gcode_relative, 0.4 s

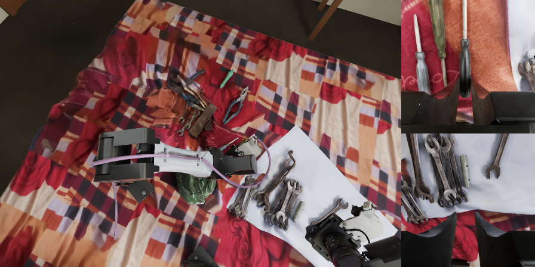R 323 -305 157, 46 4 -89, 8 -100 -1, 28. L 321 1 16, 55 -7 -83, -14 -99 -1, 17. Camera 155 4 756, 21 22 -95, 73 -68 0

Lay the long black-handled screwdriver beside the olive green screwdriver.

T1 G91 G1 X0.0 Y0.0 Z0.0 A0.0 B0.0 C0.0 S28.5
T2 G91 G1 X-0.9 Y-0.7 Z3.7 A-0.2 B0.6 C0.2 S32.0
